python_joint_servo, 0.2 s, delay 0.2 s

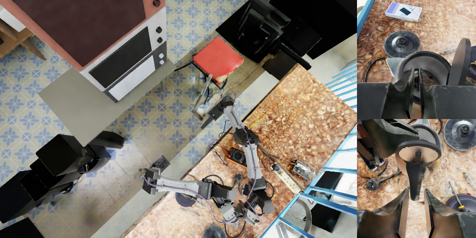R joints 38 92 87 -41 34 34, 375 -127 246, 80 -8 -59, -15 -99 -6, 23. L joints -32 145 135 -9 51 13, 488 -134 197, 10 -97 -21, -99 -11 3, 7. Camera 22 -125 1271, -13 13 -98, 68 73 0
right.servo_j([0.667, 1.605, 1.515, -0.707, 0.599, 0.593])
right.gripper.move(0.023)
left.servo_j([-0.561, 2.535, 2.355, -0.154, 0.883, 0.228])
left.gripper.move(0.007)

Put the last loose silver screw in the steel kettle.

right.gripper.move(0.024)
left.servo_j([-0.562, 2.543, 2.387, -0.156, 0.901, 0.229])
left.gripper.move(0.000)
